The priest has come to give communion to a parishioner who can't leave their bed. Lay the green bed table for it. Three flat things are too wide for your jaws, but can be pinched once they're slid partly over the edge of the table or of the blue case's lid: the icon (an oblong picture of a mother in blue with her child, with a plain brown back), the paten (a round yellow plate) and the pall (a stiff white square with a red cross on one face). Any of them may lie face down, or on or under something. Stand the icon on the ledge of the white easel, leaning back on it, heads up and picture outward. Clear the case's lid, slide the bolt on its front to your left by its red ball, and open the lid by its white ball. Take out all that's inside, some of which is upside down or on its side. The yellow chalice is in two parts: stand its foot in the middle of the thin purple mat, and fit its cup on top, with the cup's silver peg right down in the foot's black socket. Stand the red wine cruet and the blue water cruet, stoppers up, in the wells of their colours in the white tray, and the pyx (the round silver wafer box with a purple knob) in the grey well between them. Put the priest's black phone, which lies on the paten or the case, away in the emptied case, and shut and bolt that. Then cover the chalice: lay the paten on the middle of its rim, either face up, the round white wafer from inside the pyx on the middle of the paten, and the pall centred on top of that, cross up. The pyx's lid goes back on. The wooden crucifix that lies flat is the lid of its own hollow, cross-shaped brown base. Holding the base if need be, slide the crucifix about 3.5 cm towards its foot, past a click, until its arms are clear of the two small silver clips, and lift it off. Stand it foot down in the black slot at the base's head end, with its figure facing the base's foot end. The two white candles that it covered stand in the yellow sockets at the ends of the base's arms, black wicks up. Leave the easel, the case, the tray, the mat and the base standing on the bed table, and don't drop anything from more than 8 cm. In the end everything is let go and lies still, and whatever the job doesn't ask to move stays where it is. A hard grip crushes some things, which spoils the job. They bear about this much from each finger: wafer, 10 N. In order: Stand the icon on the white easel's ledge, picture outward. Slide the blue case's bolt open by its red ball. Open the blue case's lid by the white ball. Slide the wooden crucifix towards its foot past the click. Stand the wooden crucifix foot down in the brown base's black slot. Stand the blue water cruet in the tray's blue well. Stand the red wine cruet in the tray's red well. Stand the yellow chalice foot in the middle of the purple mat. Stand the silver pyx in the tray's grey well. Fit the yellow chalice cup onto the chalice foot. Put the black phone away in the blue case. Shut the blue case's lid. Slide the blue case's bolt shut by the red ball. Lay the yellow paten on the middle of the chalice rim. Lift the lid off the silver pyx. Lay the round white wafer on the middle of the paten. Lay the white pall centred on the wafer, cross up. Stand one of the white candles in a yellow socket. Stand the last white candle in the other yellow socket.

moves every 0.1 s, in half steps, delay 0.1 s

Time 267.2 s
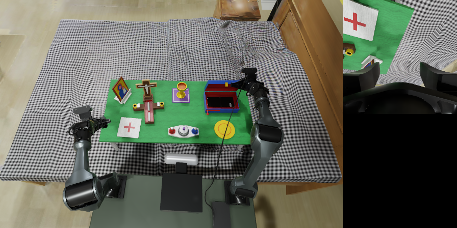C562 R604726422501567574400500501015 L413726356484585551404500471071

R497570424478498502500
R495576426478498502500
R493582424476500504500
R493590426476500504500
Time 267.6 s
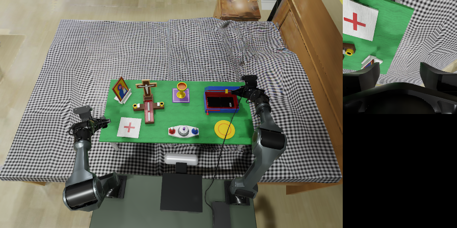C562 R604730412501570571400501501015 L413726356484585551404500471071

R491596425474498505500
R489602427474498505500
R487610425472498505500
R483614429473496507500
